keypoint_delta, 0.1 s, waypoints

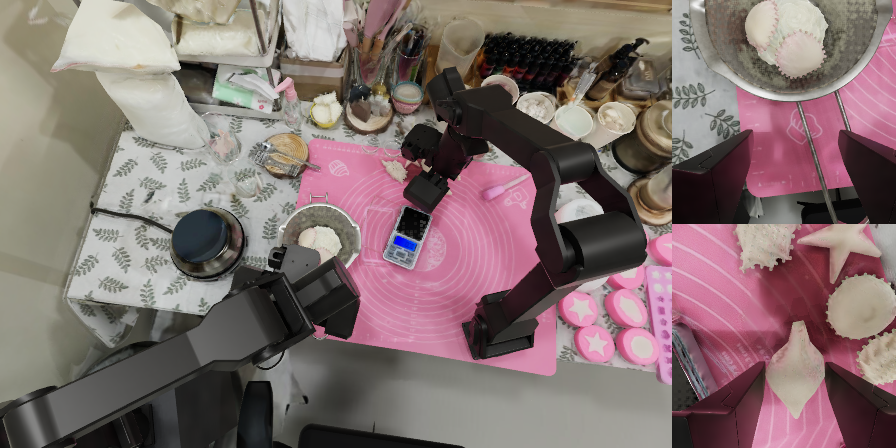R 194 712 324, 0 100 -1, 63 0 78, 34. L -58 651 102, 9 93 36, 96 1 -27, 53. Camera 742, -1 95 32, 100 1 0

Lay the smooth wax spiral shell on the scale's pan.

R469484456505500506497499496 L528500493480499518483500485
